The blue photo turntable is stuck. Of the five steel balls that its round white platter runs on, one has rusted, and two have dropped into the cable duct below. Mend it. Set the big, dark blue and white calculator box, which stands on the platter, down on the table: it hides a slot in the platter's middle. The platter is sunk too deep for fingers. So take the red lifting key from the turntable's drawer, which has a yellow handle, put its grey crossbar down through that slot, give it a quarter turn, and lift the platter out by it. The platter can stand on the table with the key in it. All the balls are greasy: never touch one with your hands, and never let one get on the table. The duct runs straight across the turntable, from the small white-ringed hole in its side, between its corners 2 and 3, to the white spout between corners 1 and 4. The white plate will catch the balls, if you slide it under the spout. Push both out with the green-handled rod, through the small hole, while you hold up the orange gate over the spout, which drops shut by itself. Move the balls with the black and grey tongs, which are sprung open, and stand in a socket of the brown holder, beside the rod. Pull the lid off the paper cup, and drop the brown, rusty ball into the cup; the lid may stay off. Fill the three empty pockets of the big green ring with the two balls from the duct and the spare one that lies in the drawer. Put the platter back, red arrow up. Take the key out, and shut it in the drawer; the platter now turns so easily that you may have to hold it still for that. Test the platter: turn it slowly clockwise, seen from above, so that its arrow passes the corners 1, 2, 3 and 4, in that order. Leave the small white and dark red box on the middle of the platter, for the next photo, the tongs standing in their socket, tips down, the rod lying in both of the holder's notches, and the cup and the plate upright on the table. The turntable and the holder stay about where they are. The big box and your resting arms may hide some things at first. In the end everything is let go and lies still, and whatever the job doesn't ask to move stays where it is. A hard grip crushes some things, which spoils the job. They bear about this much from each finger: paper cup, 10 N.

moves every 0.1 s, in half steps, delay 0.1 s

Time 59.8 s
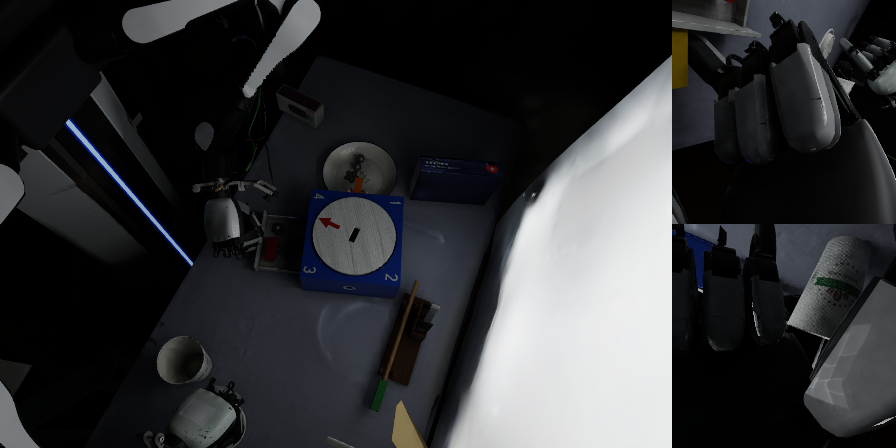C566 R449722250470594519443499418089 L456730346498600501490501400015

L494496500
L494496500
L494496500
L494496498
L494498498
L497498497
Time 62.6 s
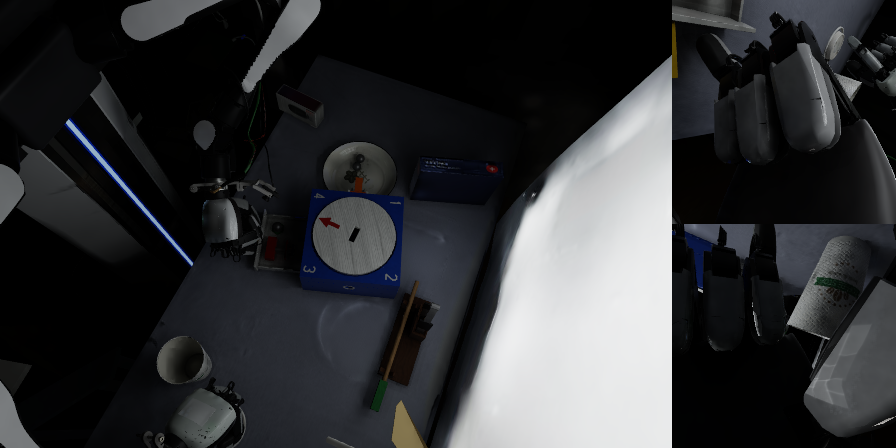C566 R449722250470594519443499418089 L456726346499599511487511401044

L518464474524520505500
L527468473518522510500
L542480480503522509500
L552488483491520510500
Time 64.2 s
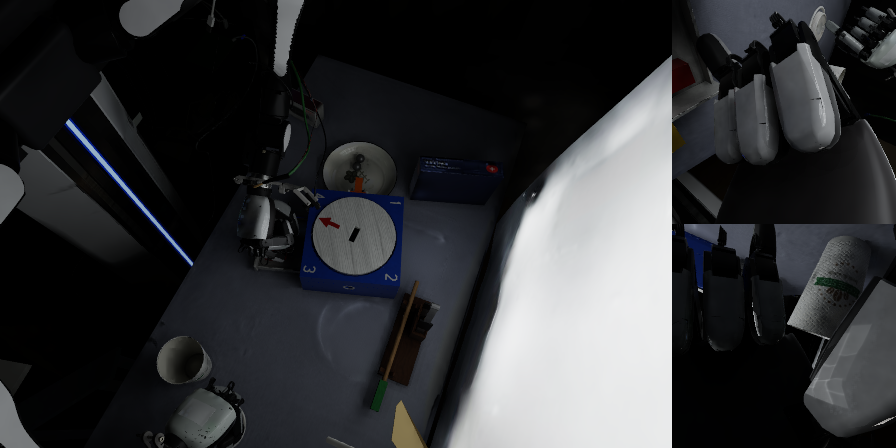C566 R449722250470594519443499418089 L475722339506600499459501409044

L498504499
hold
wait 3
L501512498
L503520497500504500500
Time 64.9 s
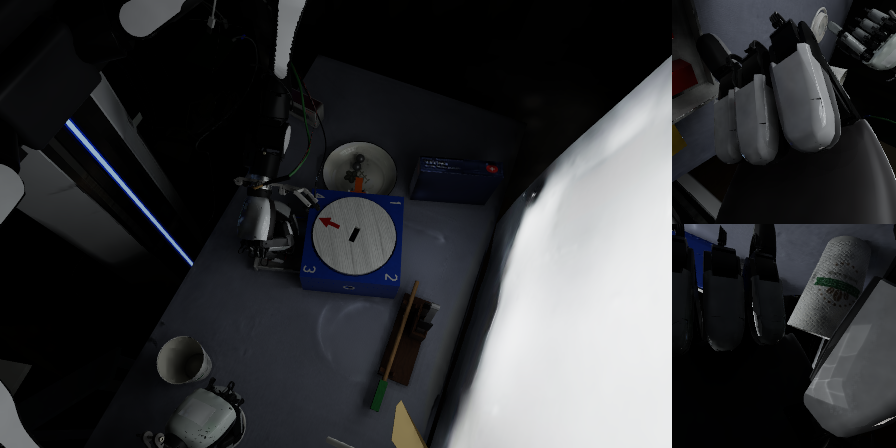C566 R449722250470594519443499418089 L475723339505600498459501409044

L503524497
L507520498498504499500
L504516499
L504514499
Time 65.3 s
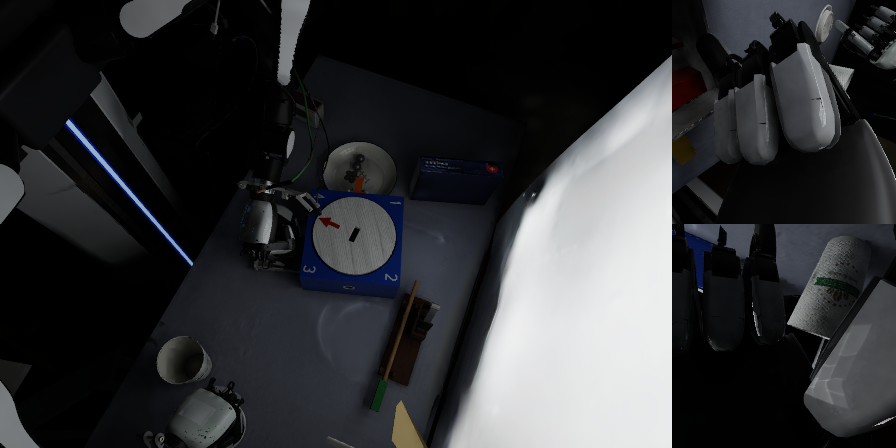C566 R449722250470594519443499418089 L476727339505600498457500410044

L503516499
L501516498
L500510500
L500504500500500500460
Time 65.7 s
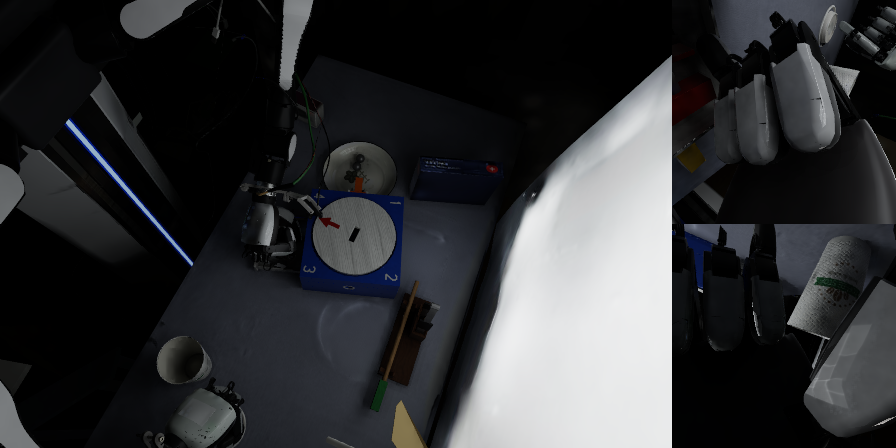C566 R449722250470594519443499418089 L476730339505600498457500410044

L500500500500500500460
L500502500502500501469
L500502500502500501470
L499502502502500501471
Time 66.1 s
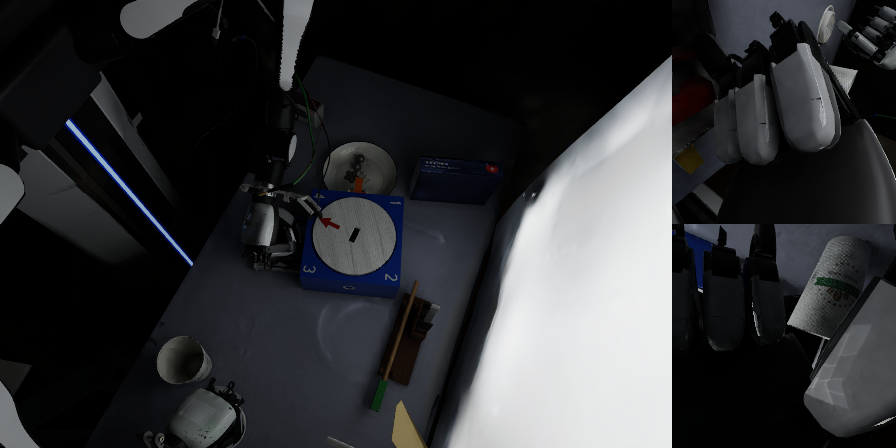C566 R449722250470594519443499418089 L476729338505600497457499410034

L499502502500500500471
hold
hold
hold
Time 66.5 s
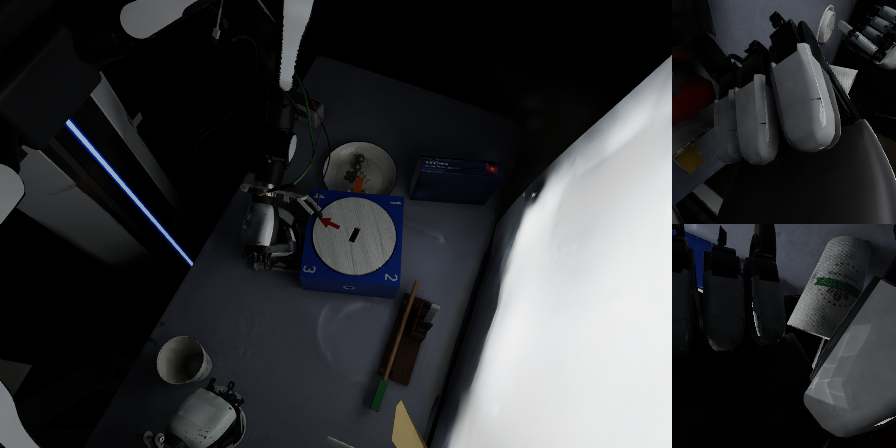C566 R449722250470594519443499418089 L476729338505600496457499410034

hold
L500474500
L502448501
L512416508508490502473
L524396512513480506489
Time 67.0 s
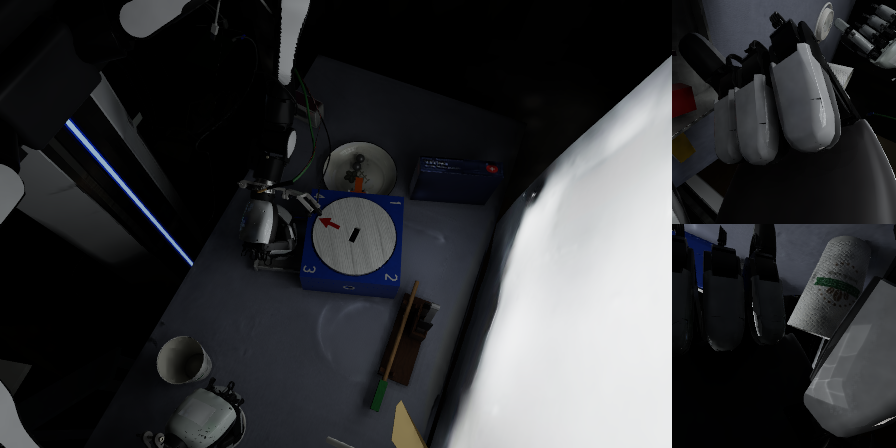C566 R449722250470594519443499418089 L475725339502600500458501409007

L532394510514472502500
L500500500500500500500
L500500500500500500500
L493502508506494508500
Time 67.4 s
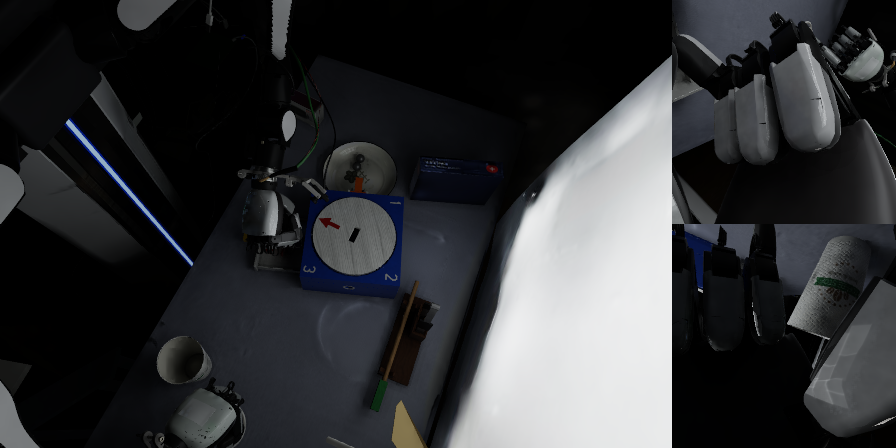C566 R449722250470594519443499418089 L478715341498600506466505406000

L513470492497498495500
L504488495
L501496498
L501496498
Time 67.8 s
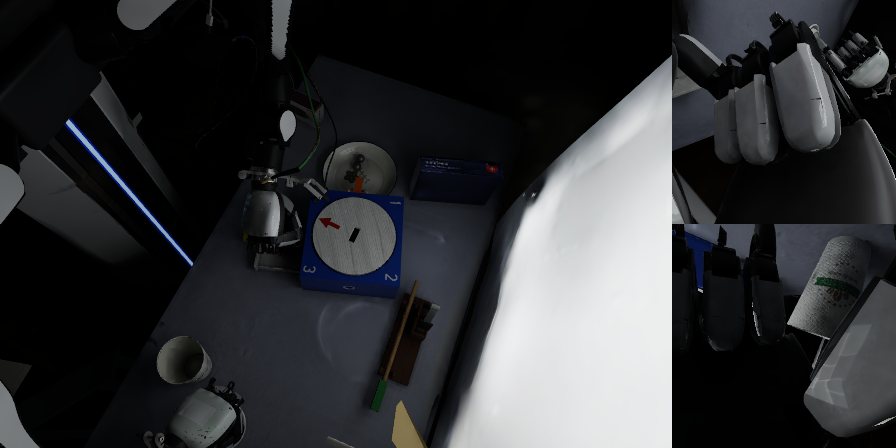C566 R449722250470594519443499418089 L478713341497600507468506406000

L501496498
L499496497
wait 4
L503494518498498499540
L505490531498500499540
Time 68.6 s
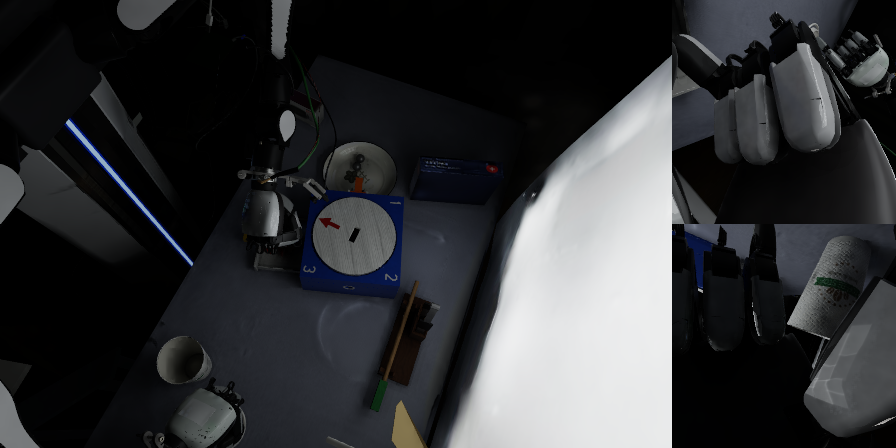C566 R449722250470594519443499418089 L478713341498600507467506406002

L505490539501498503540
L507492525501500498533
L507494519501500498524
L500496519500500500517
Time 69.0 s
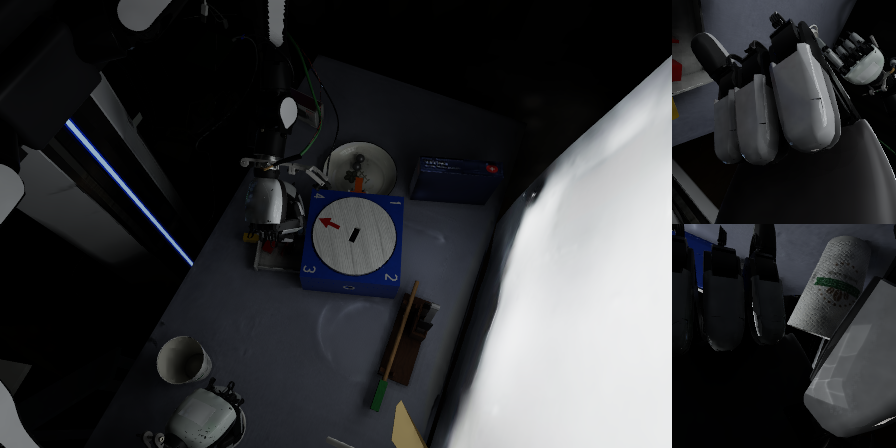C566 R449722250470594519443499418089 L480711346498600507468506405038

L500496519500500500511
L502496520502500501508
L503496518500500500506
L503494516501500498505
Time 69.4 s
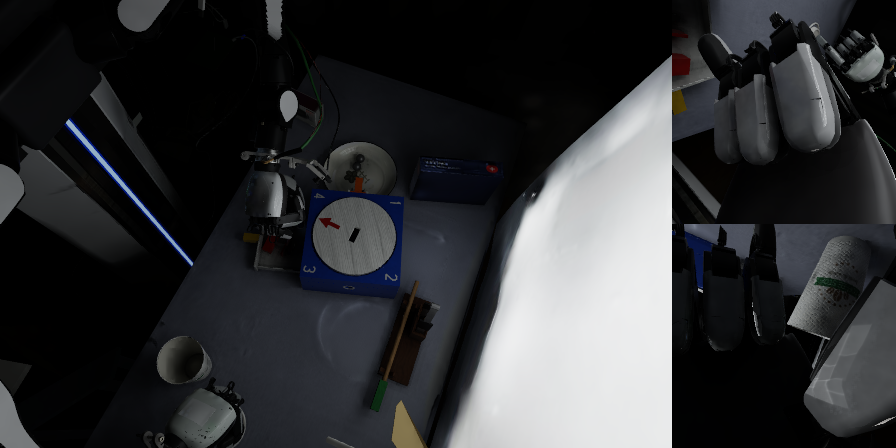C566 R449722250470594519443499418089 L480710349498600507468506405047

L501496517
L501498511
L501500504
hold
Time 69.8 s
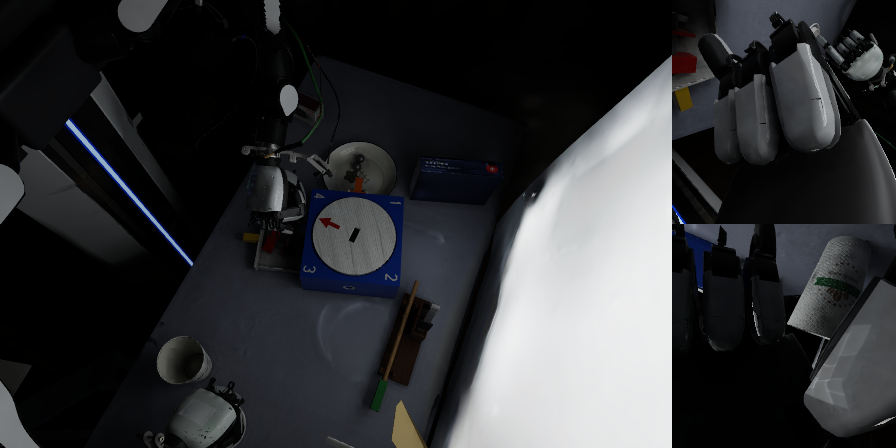C566 R449722250470594519443499418089 L480709351498600507468506405047

hold
hold
L486520483500508500500
L475536467500514500500
L468544461501514503500
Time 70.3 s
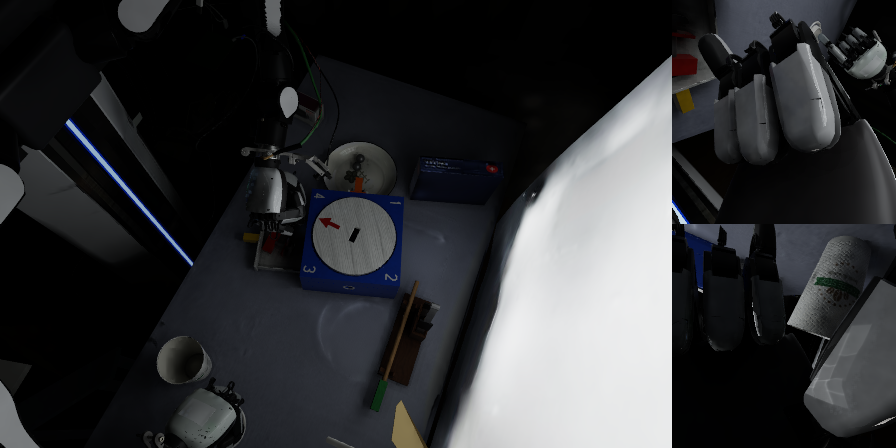C566 R449722250470594519443499418089 L479711350500600507465506406047

L472536468501510503500
L484532478502508501500
L488530484502506501500
L493528487
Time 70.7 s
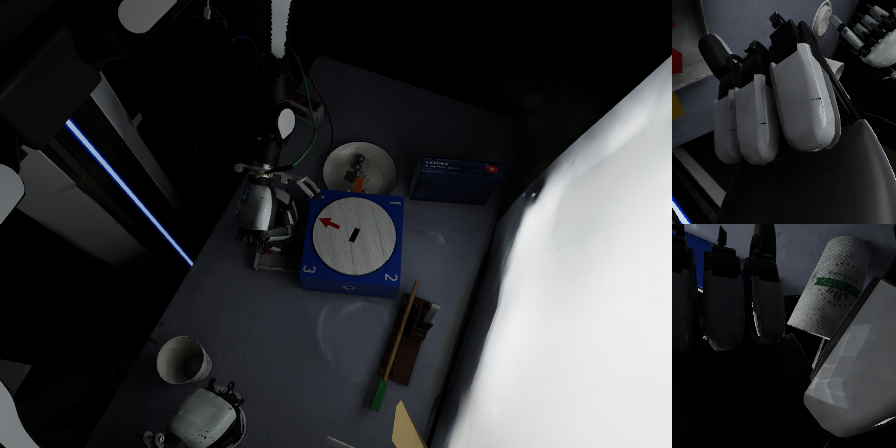C566 R449722250470594519443499418089 L475717344500600506458506409047

L492524491500502500500
L494520494
L494518494501502503500
L496516492
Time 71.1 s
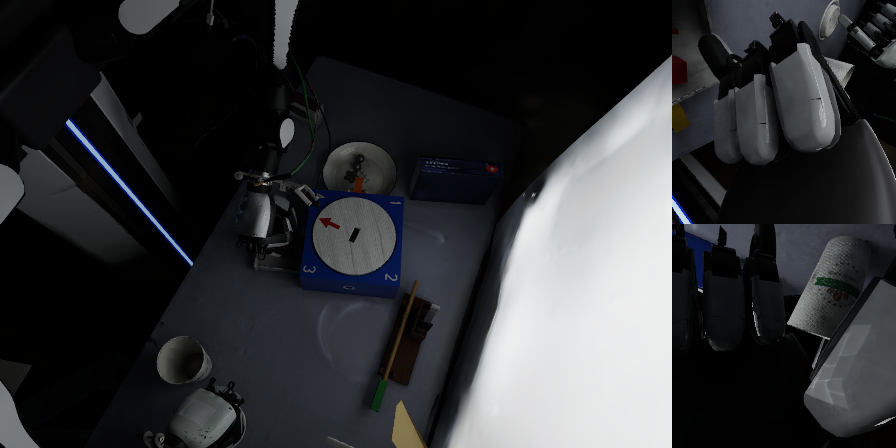C566 R449722250470594519443499418089 L474721342500600507457507410047

L496516492500504500500
L495514494
L499508497
L500504500
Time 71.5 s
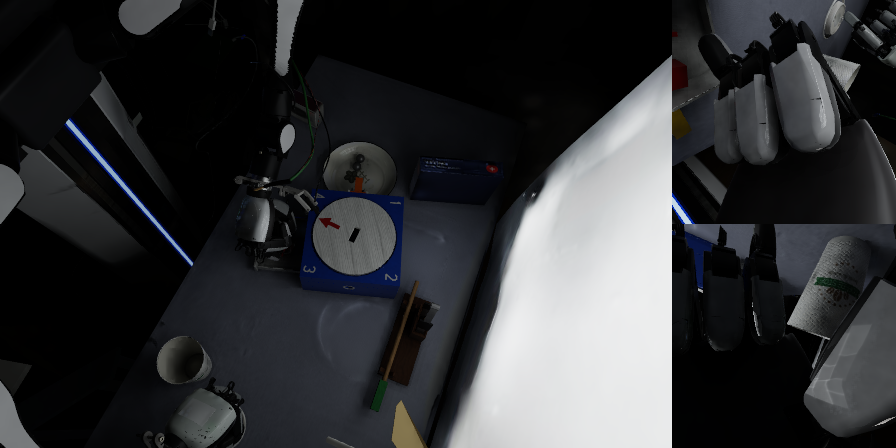C566 R449722250470594519443499418089 L473723341501600507456507411048

hold
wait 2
L503512499
L503518499
L504520499
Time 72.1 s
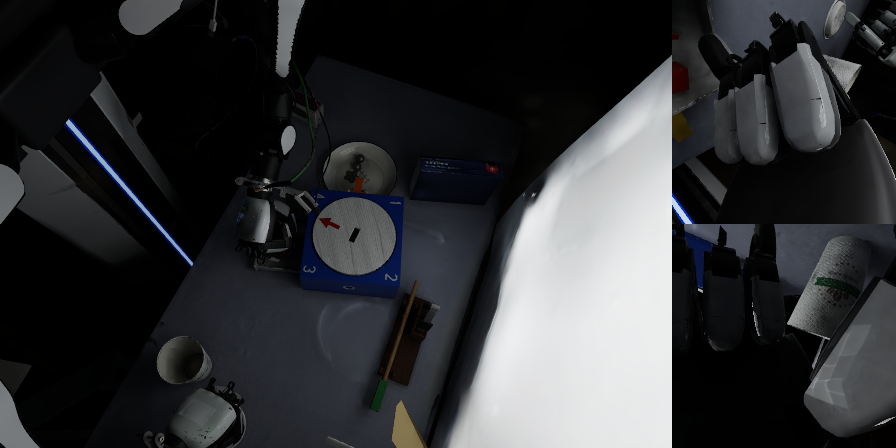C566 R449722250470594519443499418089 L473725341501600507455507411048

L503518499
L503516499
L502516501
L500516500
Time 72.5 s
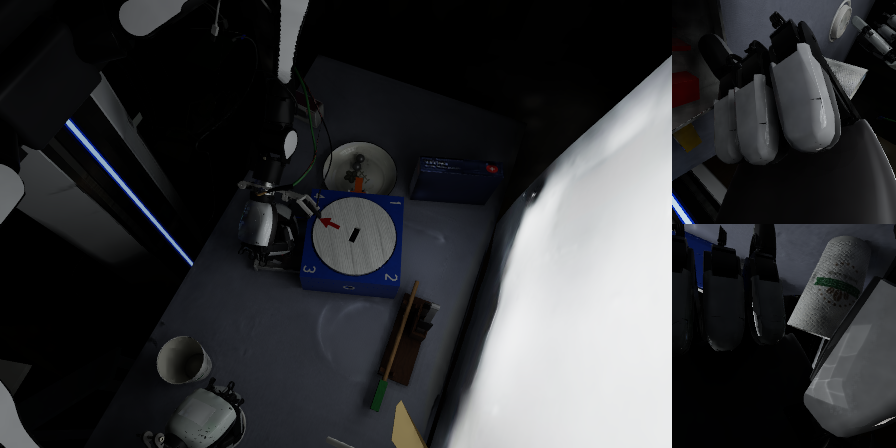C566 R449722250470594519443499418089 L474728341501600507455507411048

L500514500
L500508500500498500460
L500502500500498500460
L498500499500500500462
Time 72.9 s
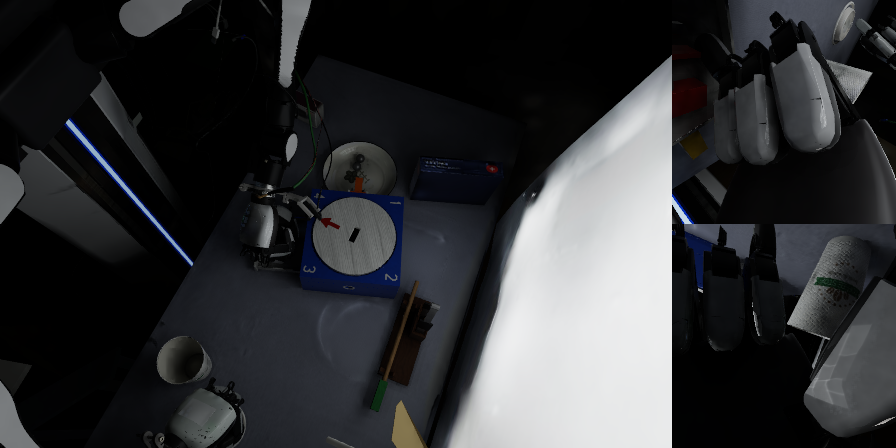C566 R449722250470594519443499418089 L474730341501600507456507410041

L498500499500500500465
L500500500500500500465
L500500500500500500465
hold
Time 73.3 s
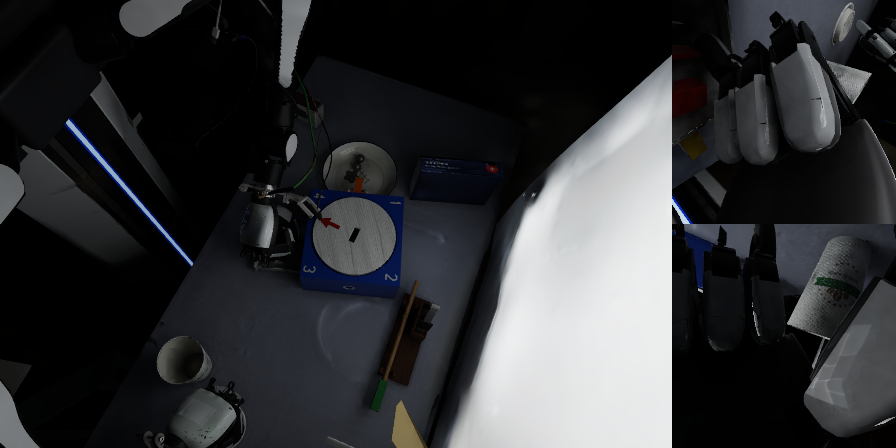C566 R449722250470594519443499418089 L474730341501600507456507410040

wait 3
L499492497
L497482495
L495472494
L500464494
L501474496
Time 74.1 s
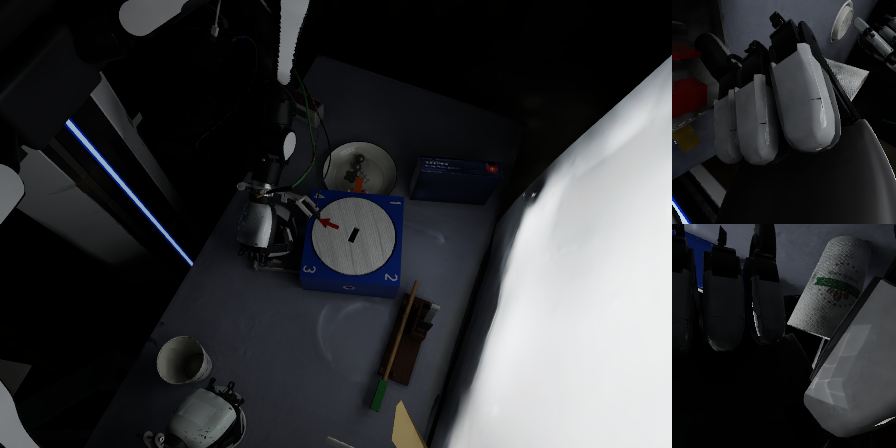C566 R449722250470594519443499418089 L473727341500600508456507410040

L503488497
hold
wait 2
L506470500504492501490
L513442500507484504490
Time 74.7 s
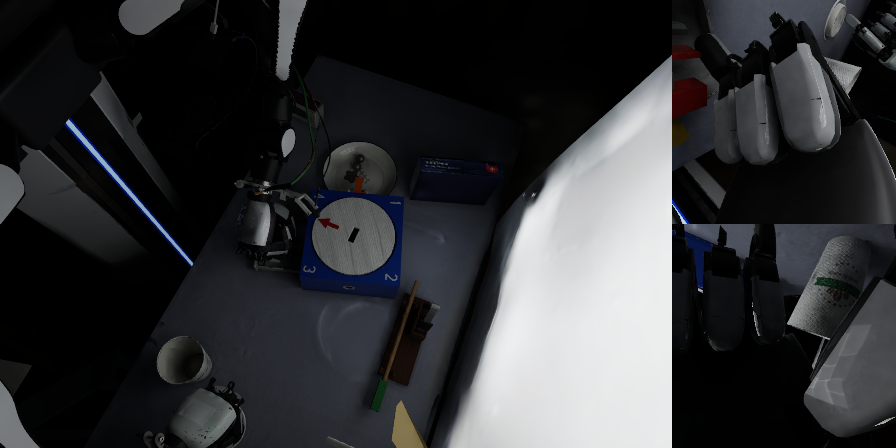C566 R449722250470594519443499418089 L473725340499600509457507410040

L521428498508474502490
L527432500508466500490
L524442505510462503490
L524444505508462502490
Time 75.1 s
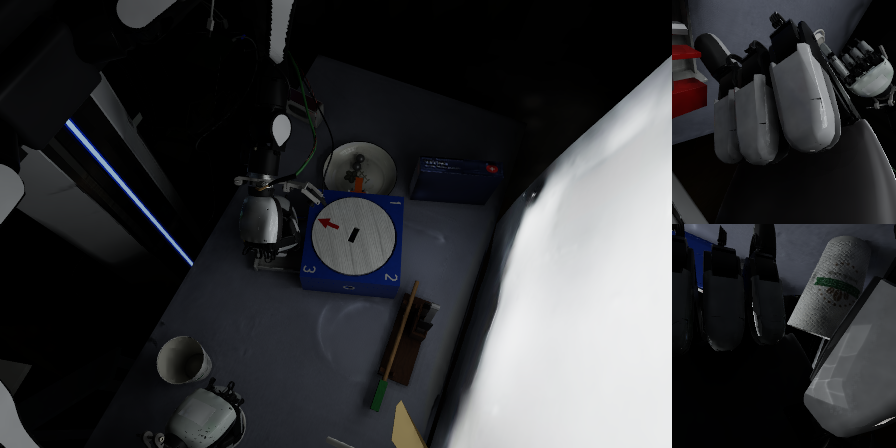C566 R449722250470594519443499418089 L477713340492599514475511404040

L530452503505462497490
L536460505505460497490
L542472505506460495490
L545478504504460495490
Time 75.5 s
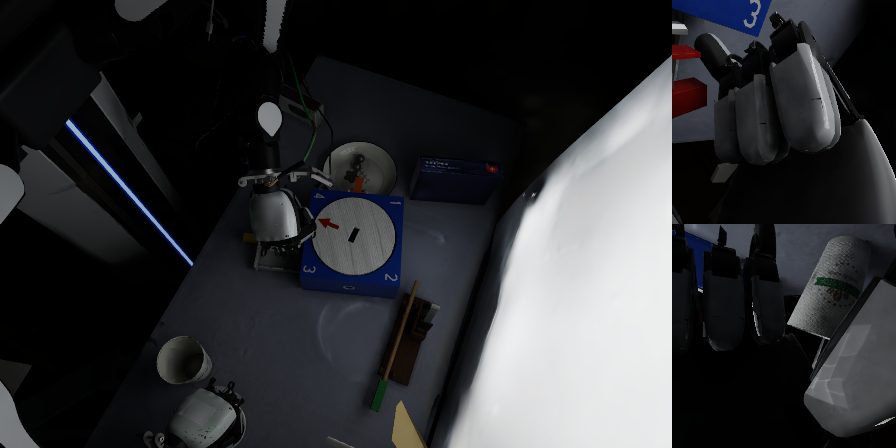C566 R449722250470594519443499418089 L483704342487598515502516401040

L544484501502462494490
L547488502500462494490
L547490502500460494490
L547492502500460494490
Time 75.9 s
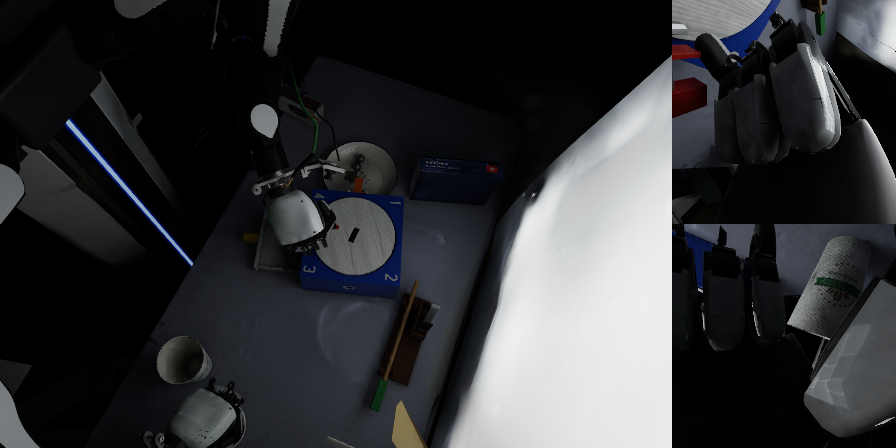C566 R449722250470594519443499418089 L491701342485598512529516406040

L546492502499460491490
L546492502497460491490
L546492502497462491490
L546492502497462491490
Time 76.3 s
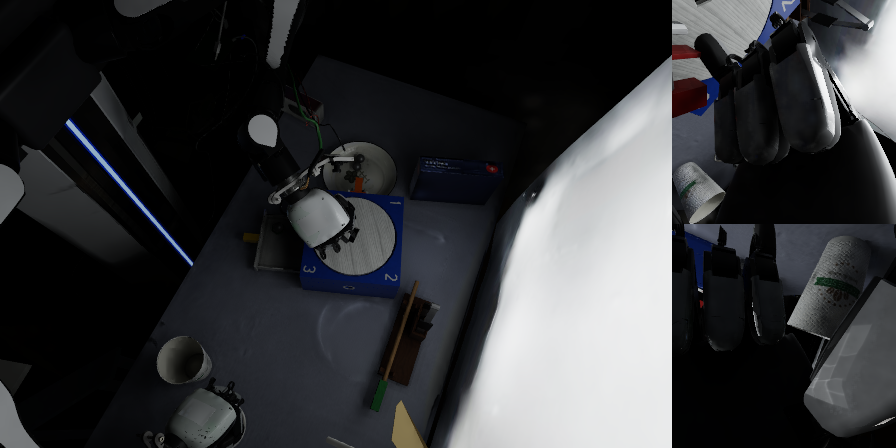C566 R449722250470594519443499418089 L500700343487599506555512417040

L543492503497460491490
L543494503495460490490
L541494502495460490490
L543496503495460490490
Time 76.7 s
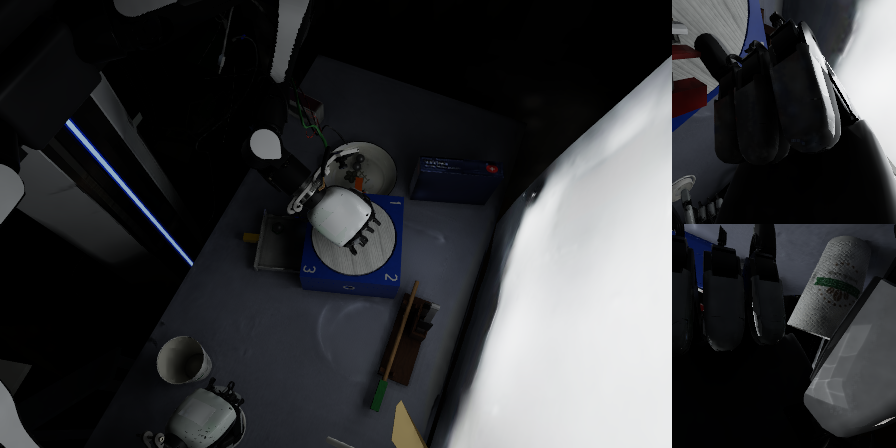C566 R449722250470594519443499418089 L508699344492600500576506435040

L533510502497470491490
L523522501498480493490
L512528502501488498490
L508524502503490499490
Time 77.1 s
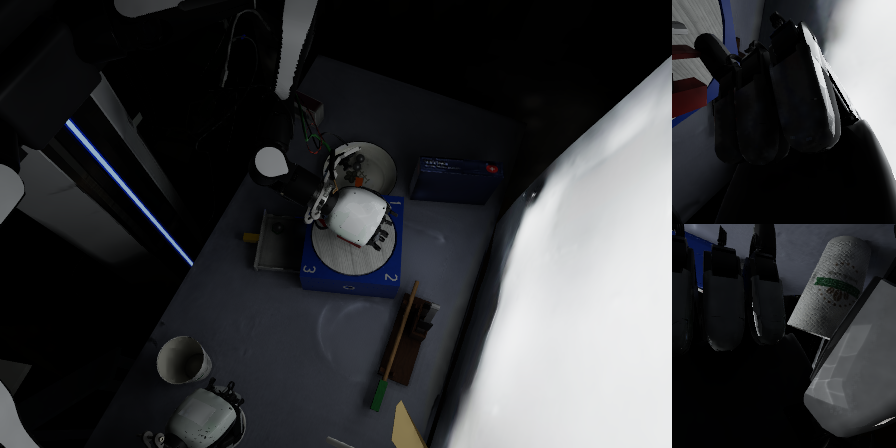C566 R449722250470594519443499418089 L514700344498600495586499450040

L506512500501494498490
L504512499
L502514501
L501518503
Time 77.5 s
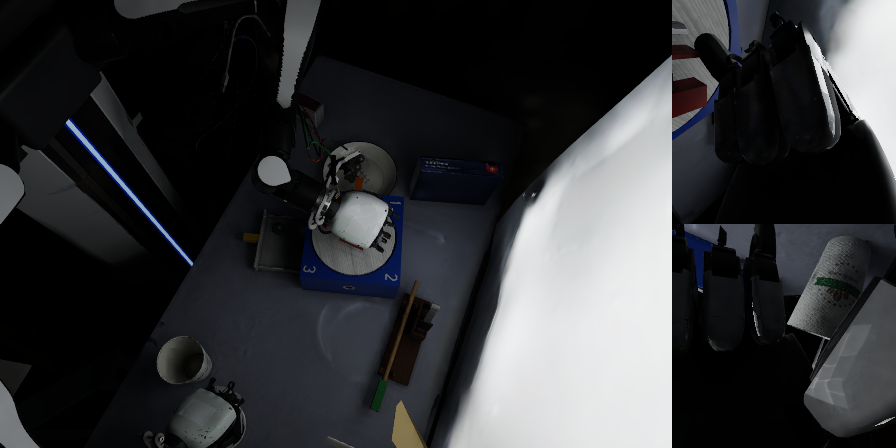C566 R449722250470594519443499418089 L515703344499600495588499453040

L499518502
L500514500
L501508498500500500525
L501504498500500500525
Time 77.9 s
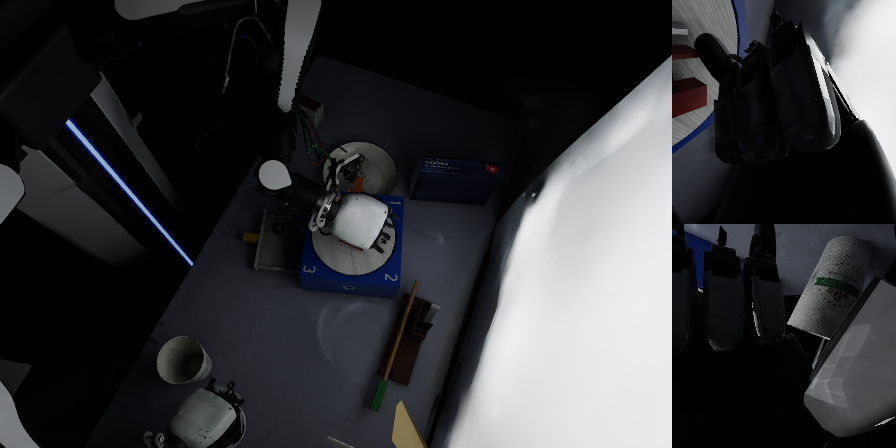C566 R449722250470594519443499418089 L515706344499600495589499454040

L500502500500500500520
L500502500500500500512
L500502500500500500508
L500502500500500500506
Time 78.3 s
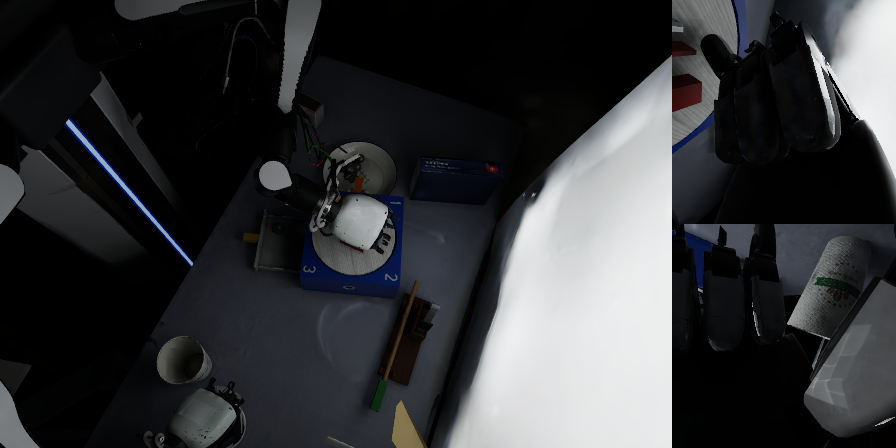C566 R449722250470594519443499418089 L515706344499600495589499454052

L500502500500500500505
L500500500500500500505
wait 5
R514492523503512505500 L502476501500506500500
R529484549505522510500 L506452502498510499500
R533480554506520506500 L508448502494508498500
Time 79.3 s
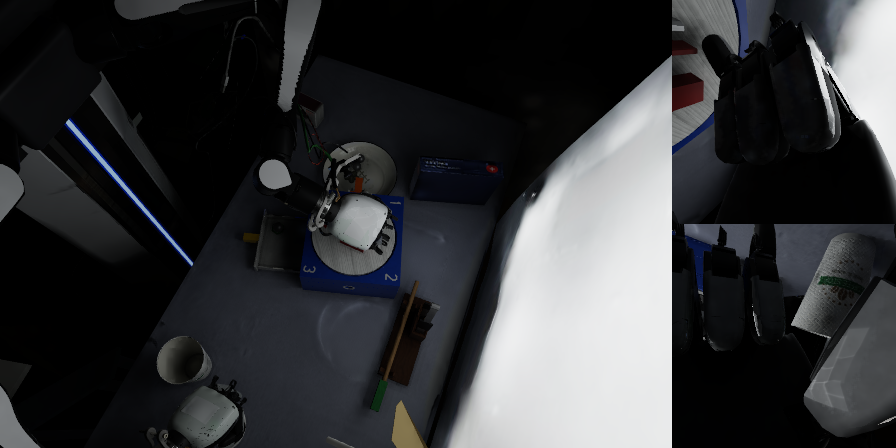C566 R450722253468592521439497421089 L515704344498600496587500451054

R532478558506520506500 L513472506492516500500
R532478560507524511500 L515496507494526500500
R531478556506522506500 L513504510496524501500
R533478556507522504475 L517506514494522500500
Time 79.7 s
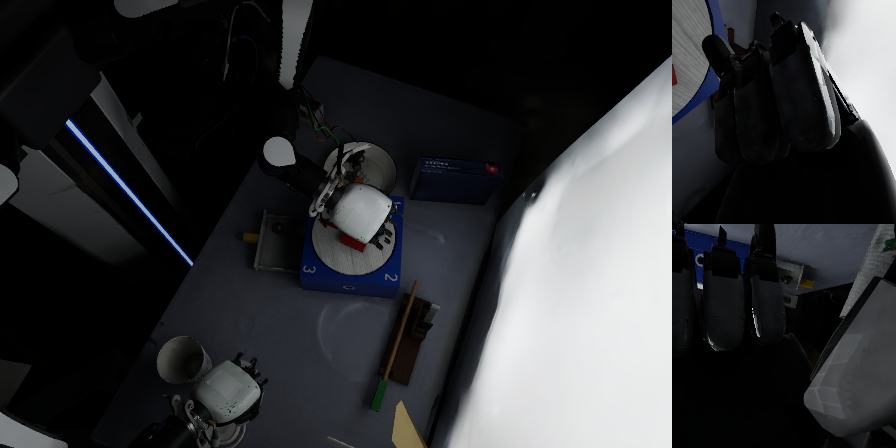C566 R456718264466589531428497431089 L517699344498600491580496440054

R530480559506524508475 L517508512494526500500
R529482555505522506482 L515508513496524501500
R530480559505522506494 L517508514495524503464
R528480563506524508500 L517506512495528503464
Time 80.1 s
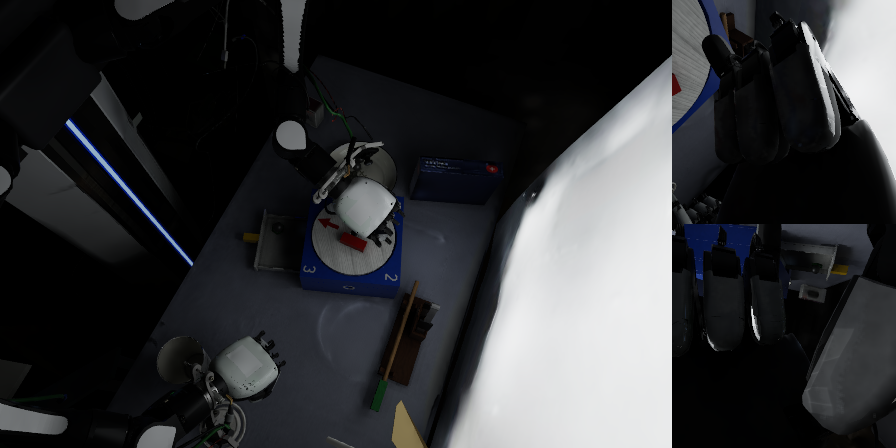C566 R462715274466585540418495443069 L520701345496599487569493428051

R528480559507522504500 L517506514497524501475
R527482561508522502500 L522506517499524502490
R528482563507526504500 L521506513501528504500
R524484558505520504500 L519506514501522504500
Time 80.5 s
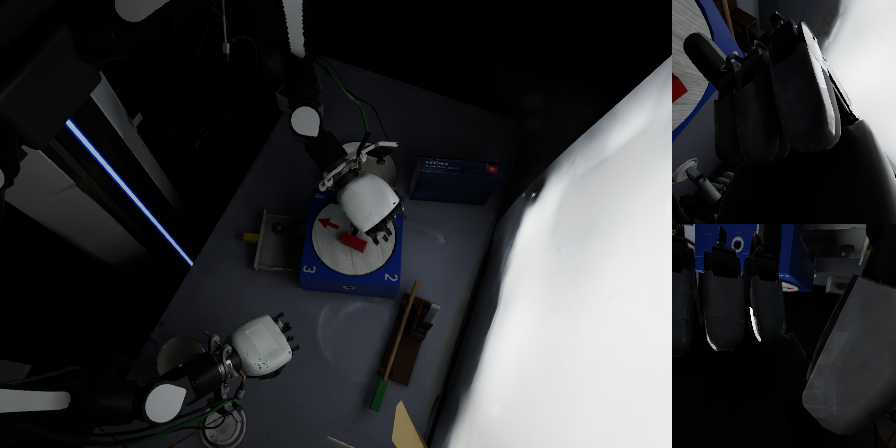C566 R467711285471582550410493458069 L522702345492599485554492416023

R524484564506520502500 L521502515503522505500
R527482569508526502500 L522502515506528508500
R521486559508520502500 L519500512504522508500
R520486563508520502500 L524498512501520509500
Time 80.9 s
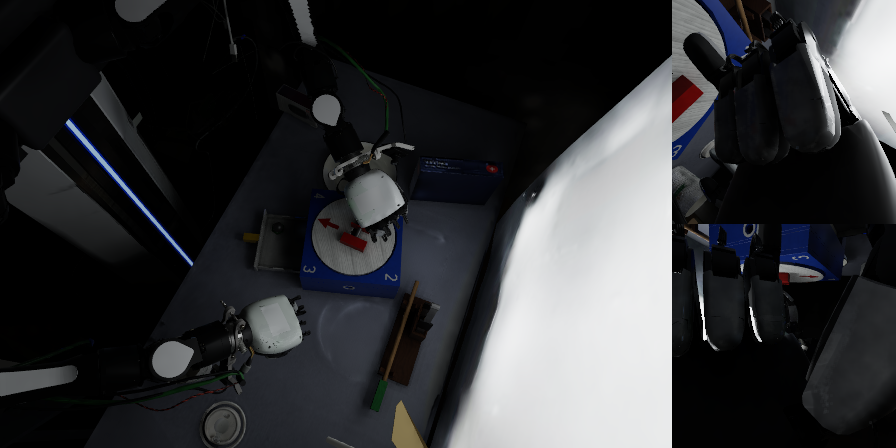C566 R472708295478578558404492474069 L524703347484598490539497408023

R525484567508526502500 L522498511503526511500
R520486557506520500500 L519498508501522509500
R518486564508518500500 L519498508503520509500
R523486568510524501500 L519498508507526511500
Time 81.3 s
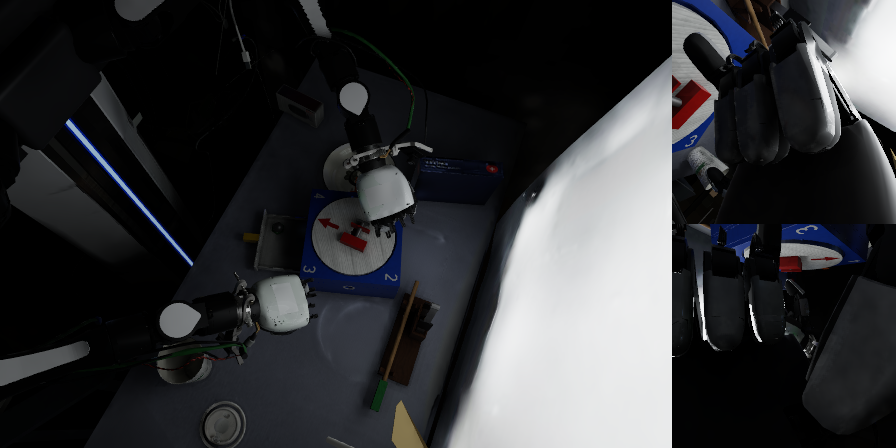C566 R476705305487575565401492489069 L528703349477597495524500403023

R520488557508520500500 L517498505506522506500
R520490565509518497500 L519496506508520507500
R522488572510524495500 L517494507512526508500
R518490558508518496500 L514494502510522507500
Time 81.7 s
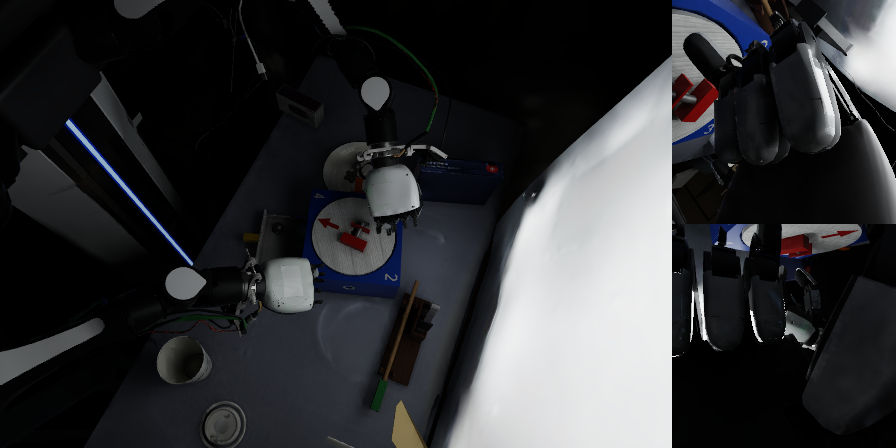C566 R481703315499570571400493506069 L530702350471596505508507401023

R517490568510518495500 L514492502512520508500
R522490572513524493500 L513492504518522510500
R518494558508518494500 L513492500513518506500
R515496565510516495500 L513492498515518507500
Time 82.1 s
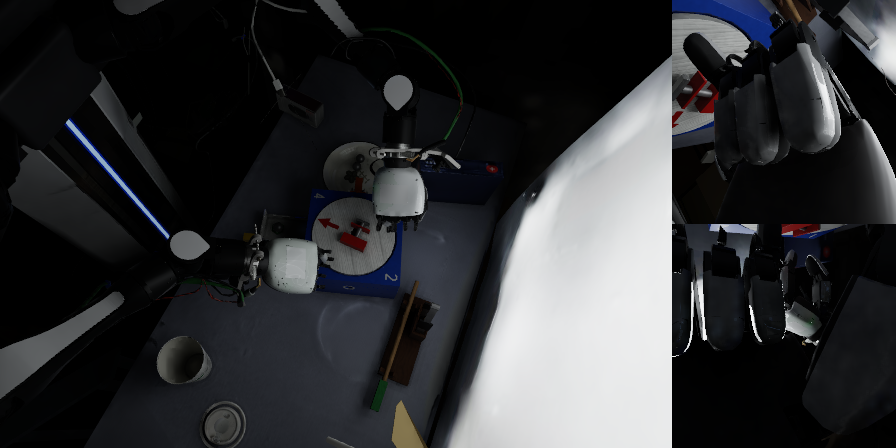C566 R485701326514565575403496522069 L532701351468593518493517402023

R520496565511520493500 L510492501519520508500
R518498556508516494500 L511492499515516505500
R516502551508512494500 L508492496511514505500
R515504540508512496500 L504494499511512505500
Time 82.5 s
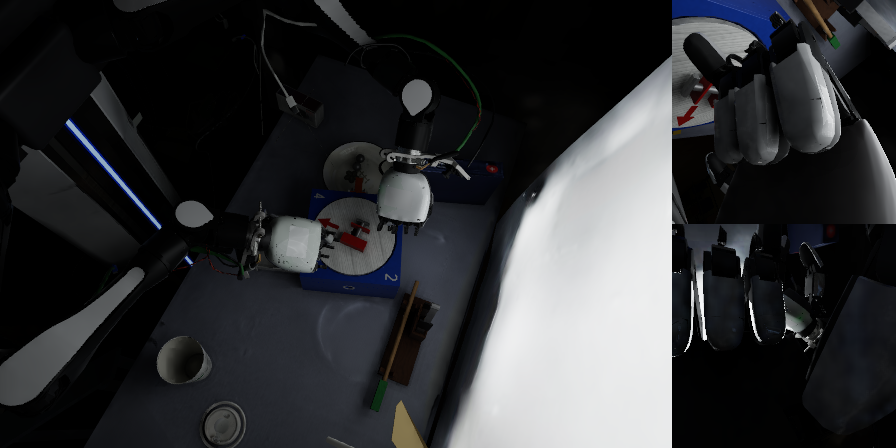C566 R489699336526559577406499533069 L534700352467589532480527406023

R513508531505512497500 L506494500510510503500
R513508527505510497500 L504494499508508502500
R510506522505508497500 L504496499508506502500
R509504518503506499500 L503496499506506502500
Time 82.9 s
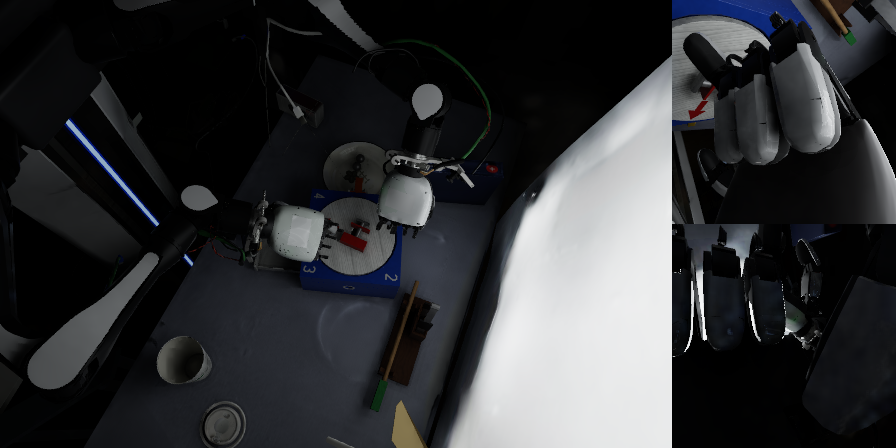C566 R491699342533554577408499540069 L535699352468586540474532409023

R508506515503506499500 L503496499504504501500
R505504510 L504492501511512504500
R500504506 L509488505521518507500
L506490500517516505500
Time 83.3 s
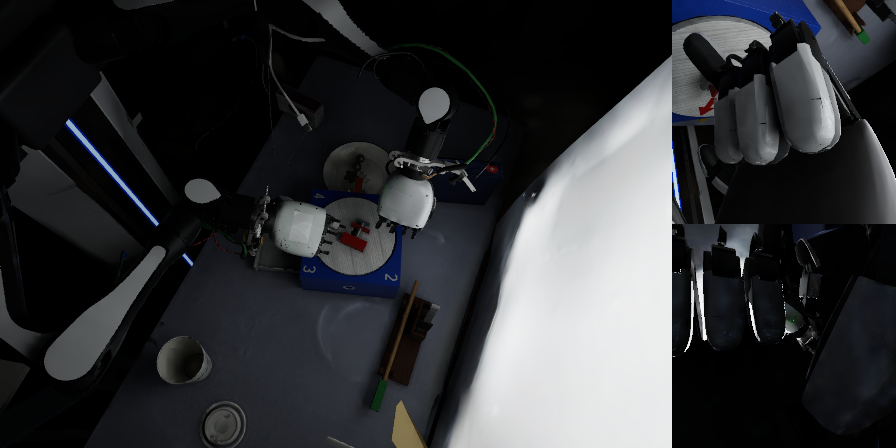C566 R492700345536552577410499543069 L535698354469582548467538414023

L502494492508508502500
L500498494
hold
hold
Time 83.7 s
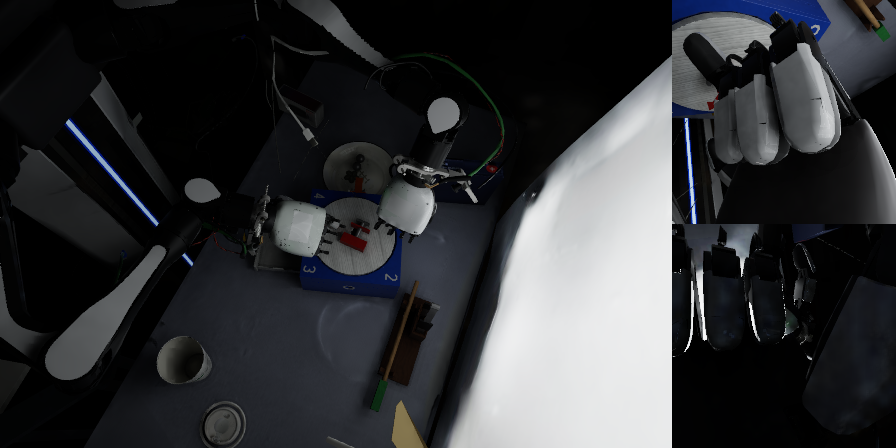C566 R492700345536552577410499543069 L536698353470579554462542418023

hold
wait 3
R528500486
R554498475
R564496468498500499500
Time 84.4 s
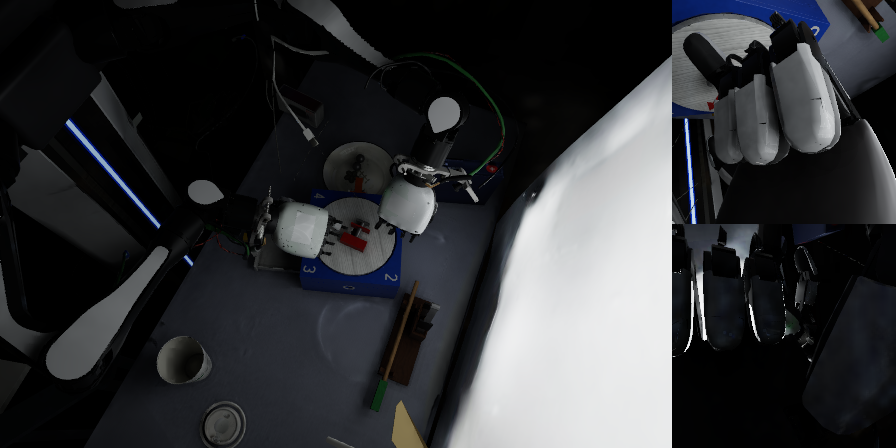C566 R494701344535553577410498543069 L536698353470579554462542418023

R570494465
R564498468
R554502473
R544500480
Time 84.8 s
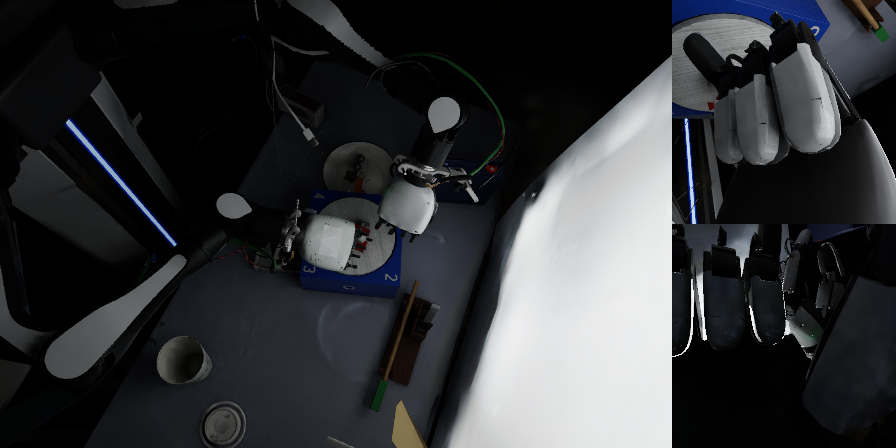C566 R506701338536554576410499543069 L536698353470579554462542418023

R529508486
R519514493
R512518495
R509518499
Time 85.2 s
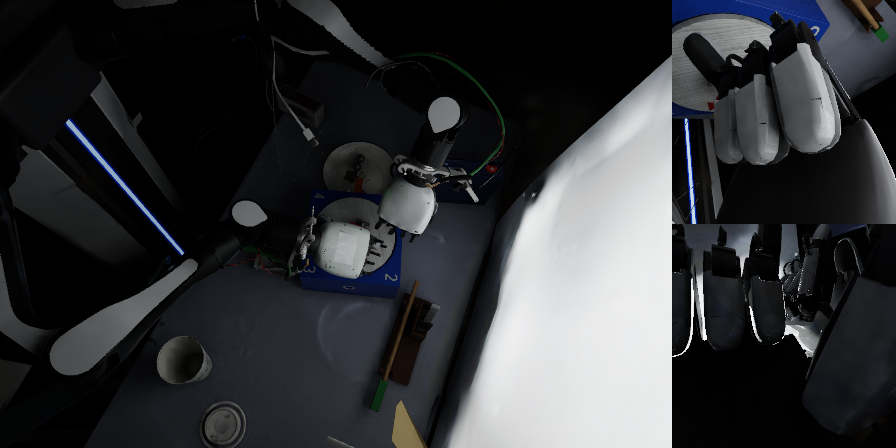C566 R512702335537553576410500543069 L536697353470579554462542418023

R507516498
R504510499
R502510501
R500514500
